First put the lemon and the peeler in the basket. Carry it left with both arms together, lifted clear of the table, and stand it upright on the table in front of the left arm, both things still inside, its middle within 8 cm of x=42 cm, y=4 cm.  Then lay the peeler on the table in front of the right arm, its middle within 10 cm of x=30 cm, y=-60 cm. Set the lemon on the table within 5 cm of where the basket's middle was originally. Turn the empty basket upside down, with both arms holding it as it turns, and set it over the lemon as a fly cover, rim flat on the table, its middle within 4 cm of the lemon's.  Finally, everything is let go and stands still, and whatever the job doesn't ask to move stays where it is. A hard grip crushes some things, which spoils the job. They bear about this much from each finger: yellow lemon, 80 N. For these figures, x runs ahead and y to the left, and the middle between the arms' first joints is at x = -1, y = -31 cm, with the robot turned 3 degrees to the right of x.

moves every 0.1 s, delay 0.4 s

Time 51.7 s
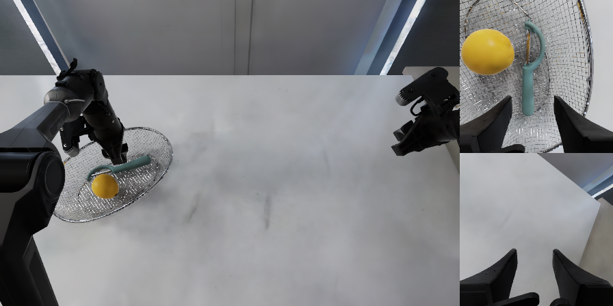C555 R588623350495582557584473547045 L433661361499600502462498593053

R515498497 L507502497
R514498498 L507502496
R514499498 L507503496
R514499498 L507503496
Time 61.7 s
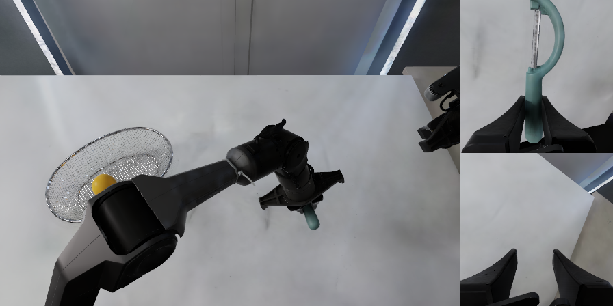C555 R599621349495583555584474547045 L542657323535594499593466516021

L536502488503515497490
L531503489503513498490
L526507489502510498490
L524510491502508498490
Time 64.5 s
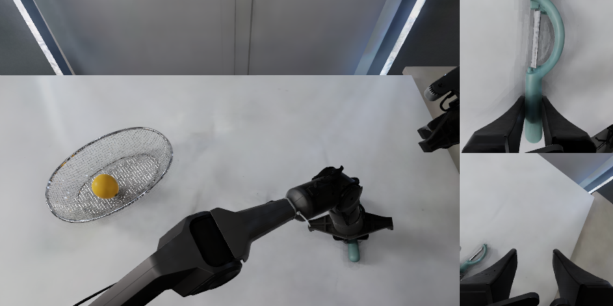C555 R599621349496583555584474547045 L570677313538592493591461487021

L502498500
L497481500500500500540
L493464501501500500540
L480452503502499501540
L469443506503497501540
L462453508505496502528
L457467512505496502514
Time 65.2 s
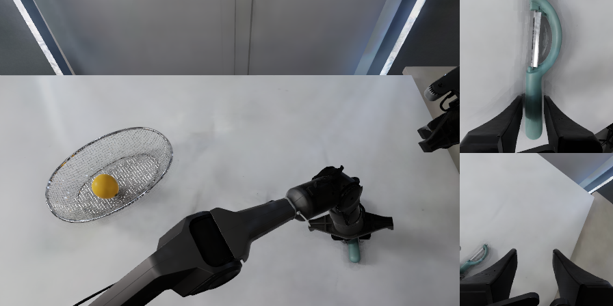C555 R599621349496583555584474547045 L569676313538592493591461486037

L459478514505496502500
L459486515505496502500
L458488515505497501500
L459490514506497501500
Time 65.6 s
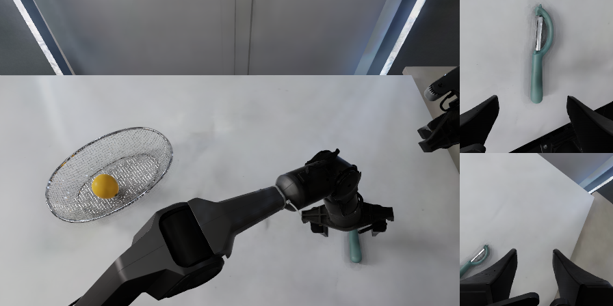C555 R599621349496583555584474547045 L561661312537593495592463487088

L458490514506497501500
L458490514506497501500
L459491514506498501500
L458491514506497501500
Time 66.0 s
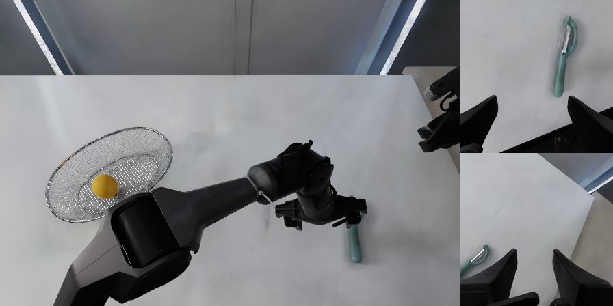C555 R599621349496583555584474547045 L547658315533594499594467491090

L457491514506497501500
L458491513506497501500
L458492514506498501500
L457492514507498501500
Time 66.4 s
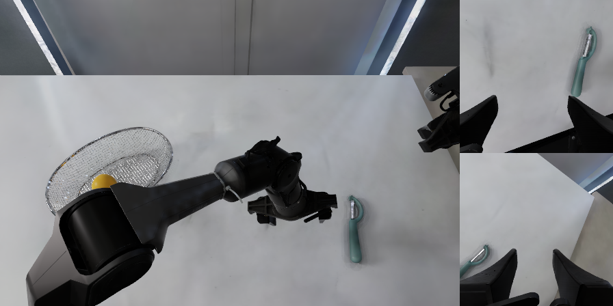C555 R599621349496583555584474547045 L533657317531595503595469493090

L458492513507498502500
L457492513506497502500
L457492513506497502500
L457492512506497502500
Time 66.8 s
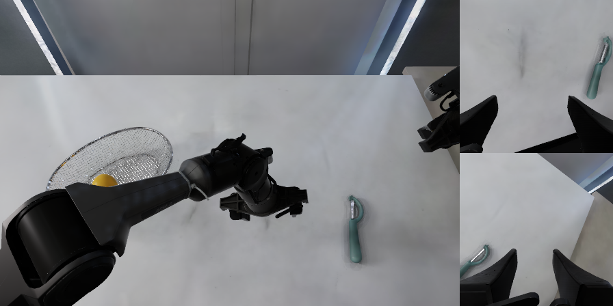C555 R599621349496583555584474547045 L519655319529595507596471496090

L457493512506498502500
L456493512506498502500
L457493512506498502500
L456493512506498503500
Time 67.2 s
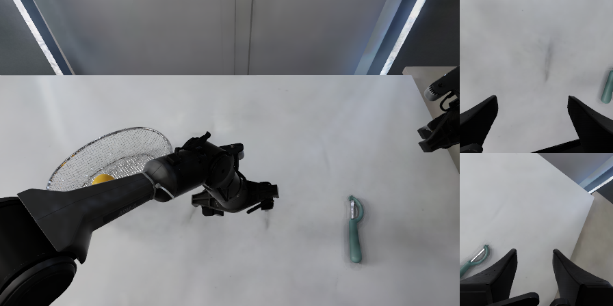C555 R599621349496583555584474547045 L505654322527596512596473498090

L455493512506498503500
L456493511506498503500
L456493511506498503500
L456493511506498503500
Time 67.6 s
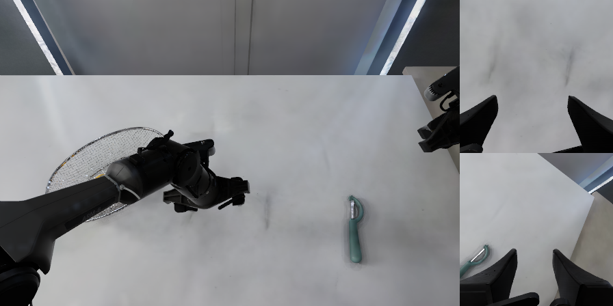C555 R599621349496583555584474547045 L491653324524596517597475501090

L456493511506498503500
L455493511505498503500
L455493511505498503500
L457493510505498502500
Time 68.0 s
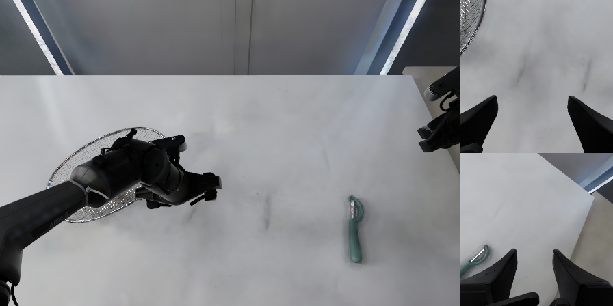C555 R599621349496583555584474547045 L478652327521595521597478503090

L457494508505497502500
L457494508505497502500
L457493508505497502500
L465493508504498502500
